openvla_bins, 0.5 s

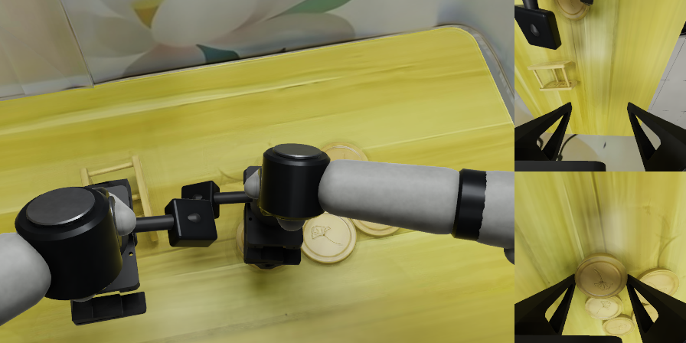R 11 82 915, -10 48 87, -1 -88 48, 78. L -151 103 736, -3 45 89, 20 88 -44, 89. Camera 868, 0 -48 -88

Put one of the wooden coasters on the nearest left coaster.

128 127 127 127 126 128 255 128 128 128 128 128 128 252
